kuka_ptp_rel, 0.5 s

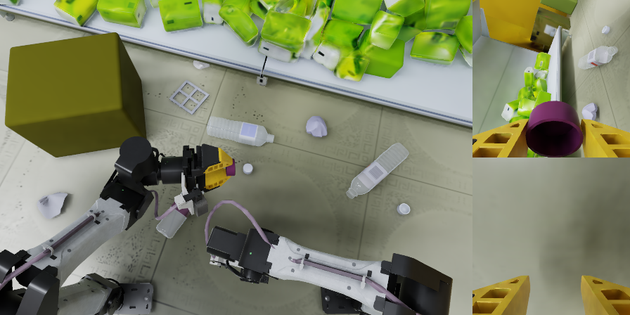R joints 71 97 63 -60 -1 -9, 85 -50 62, -4 -4 -100, 98 -18 -3, 36. L joints -26 84 40 37 60 77, 268 22 238, 7 -99 -7, -33 4 -94, 35. Camera 58 -1 893, 34 0 -94, 0 -100 0

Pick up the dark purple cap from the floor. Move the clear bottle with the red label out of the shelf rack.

R: PTP_REL {A1 4.13, A2 6.83, A3 0.03, A4 6.99, A5 -0.04, A6 -3.71}
R: GRIP(35.7)
L: PTP_REL {A1 -0.43, A2 -0.63, A3 -2.71, A4 8.43, A5 0.92, A6 5.75}
L: GRIP(22.3)
